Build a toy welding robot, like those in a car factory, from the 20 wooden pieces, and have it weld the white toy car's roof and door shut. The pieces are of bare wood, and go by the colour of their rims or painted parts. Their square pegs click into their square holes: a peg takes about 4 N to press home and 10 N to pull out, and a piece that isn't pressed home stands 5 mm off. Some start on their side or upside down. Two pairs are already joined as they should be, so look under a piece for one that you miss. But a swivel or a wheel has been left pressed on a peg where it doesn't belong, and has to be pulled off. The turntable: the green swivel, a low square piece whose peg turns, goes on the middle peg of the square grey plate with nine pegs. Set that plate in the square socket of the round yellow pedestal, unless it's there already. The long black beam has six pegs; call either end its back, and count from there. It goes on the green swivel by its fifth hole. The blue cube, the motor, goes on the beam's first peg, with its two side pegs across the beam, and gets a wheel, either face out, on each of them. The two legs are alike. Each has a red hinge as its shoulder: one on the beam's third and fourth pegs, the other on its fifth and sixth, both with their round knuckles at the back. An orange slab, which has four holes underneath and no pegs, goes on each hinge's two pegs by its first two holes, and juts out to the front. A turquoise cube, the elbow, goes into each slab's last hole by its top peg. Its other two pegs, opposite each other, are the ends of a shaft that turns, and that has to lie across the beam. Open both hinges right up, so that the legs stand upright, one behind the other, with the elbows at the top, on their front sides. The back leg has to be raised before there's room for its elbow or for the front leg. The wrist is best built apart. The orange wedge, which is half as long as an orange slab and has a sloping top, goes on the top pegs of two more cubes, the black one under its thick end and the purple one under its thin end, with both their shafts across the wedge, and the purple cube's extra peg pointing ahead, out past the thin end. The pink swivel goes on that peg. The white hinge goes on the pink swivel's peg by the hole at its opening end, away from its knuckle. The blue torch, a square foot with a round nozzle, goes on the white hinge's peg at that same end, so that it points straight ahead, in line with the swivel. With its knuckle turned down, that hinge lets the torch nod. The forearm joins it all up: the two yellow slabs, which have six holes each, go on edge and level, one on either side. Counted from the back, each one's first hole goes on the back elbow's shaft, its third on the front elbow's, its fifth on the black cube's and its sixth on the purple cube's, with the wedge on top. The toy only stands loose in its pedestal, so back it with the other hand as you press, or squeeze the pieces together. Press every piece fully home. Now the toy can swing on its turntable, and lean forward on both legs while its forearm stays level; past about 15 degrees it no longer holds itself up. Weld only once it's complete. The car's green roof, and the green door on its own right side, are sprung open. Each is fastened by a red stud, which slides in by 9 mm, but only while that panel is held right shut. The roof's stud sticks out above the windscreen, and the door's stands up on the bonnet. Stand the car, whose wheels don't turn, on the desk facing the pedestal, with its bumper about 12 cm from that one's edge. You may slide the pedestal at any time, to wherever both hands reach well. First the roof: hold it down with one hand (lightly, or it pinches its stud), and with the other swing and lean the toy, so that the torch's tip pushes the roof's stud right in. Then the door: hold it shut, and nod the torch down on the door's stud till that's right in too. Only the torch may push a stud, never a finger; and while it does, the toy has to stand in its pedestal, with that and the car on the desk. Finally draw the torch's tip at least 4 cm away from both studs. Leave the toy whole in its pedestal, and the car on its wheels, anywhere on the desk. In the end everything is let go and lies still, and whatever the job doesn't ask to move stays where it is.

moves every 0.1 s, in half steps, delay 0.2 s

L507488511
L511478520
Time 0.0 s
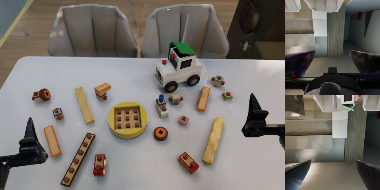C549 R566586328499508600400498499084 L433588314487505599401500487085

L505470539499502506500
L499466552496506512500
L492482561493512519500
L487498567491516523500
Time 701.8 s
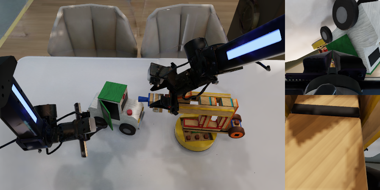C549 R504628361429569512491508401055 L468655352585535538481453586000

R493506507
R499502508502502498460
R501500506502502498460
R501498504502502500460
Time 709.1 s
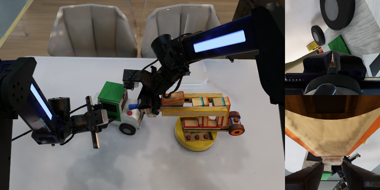C549 R495633358447585502497500400031 L476655359586534539481452586000

R522486501503498506490
R522488501503496506490
R522488501503496506490
R516490504
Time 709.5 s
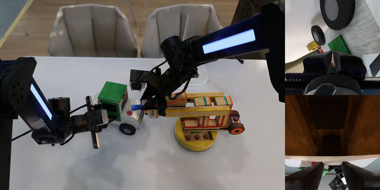C549 R498632357441581500500500400031 L476655359586534539481452586000

R511490506
R509490507
R511490508
R509490509
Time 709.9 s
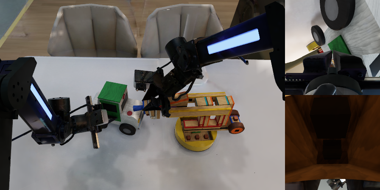C549 R499631356439579498502500400031 L476655359586534539481452586000

R509490509
R507494507
R505494507
R501494504
R499496504
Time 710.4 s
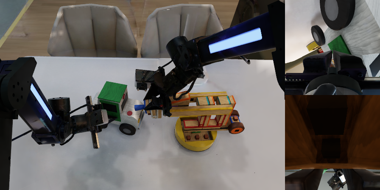C549 R500631356440580499501500400031 L476655359586534539481452586000

R497496504
R498498502
hold
hold
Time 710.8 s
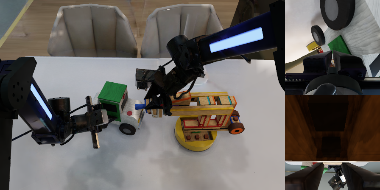C549 R500631357440580500501501400031 L476655359586534539481452586000

hold
R500500500500500502521 L496502485
R500500500500500502521 L492502471498500500500
R498498500500500502517 L476496450496496499500
R492496497 L461488442494492499500
R492496497 L471490462496494499500
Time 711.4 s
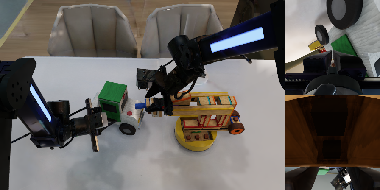C549 R501631357441581501500501400048 L476655357585535538481453586000

R492496497 L468486467494490499500
R494496497 L455480460492486499500
R496498499 L452482463492486499500
R506490499 L450482467490484499500
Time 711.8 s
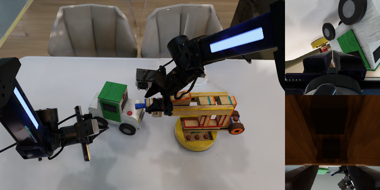C549 R501631357440580501501501400050 L469653348583537543475456586000

R514480500 L449480461488484498500
R516480500 L452482465490486499500
R522476499 L450482465488486498500
R527468498 L447478461486484498500
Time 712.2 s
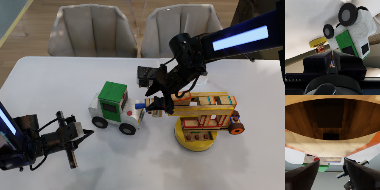C549 R502628357439580501500501400050 L458649342577539550464461585000

R526468499 L452480463488486498500
R533468498 L454482464488486498500
R543466498 L449480461488484498500
R540470499 L454482466488486498500
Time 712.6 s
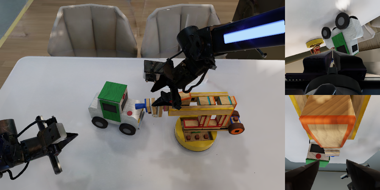C549 R506623357439580501500501400050 L449645338572542555456466583000

R549478494 L458484468488488498500
R564482490 L456482466488486498500
R570484489 L454482466488484498500
R570490487 L454484464486486498500
